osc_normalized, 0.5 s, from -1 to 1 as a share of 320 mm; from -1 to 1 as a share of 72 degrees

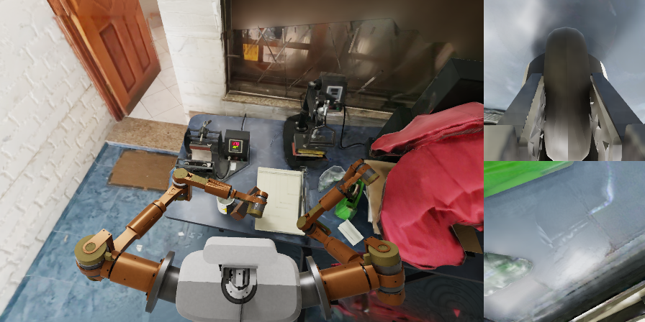R 429 -464 147, 0 -2 -100, -72 69 -1, 84. L 360 18 117, 20 34 -92, -84 54 1, 16. Camera -140 -3 1265, 56 1 -83, 4 -100 1

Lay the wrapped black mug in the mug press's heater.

[0.000, 0.000, 0.000, 0.000, 0.000, 0.000, -1.00, 0.000, -0.001, 0.082, 0.000, 0.000, 0.000, 1.00]
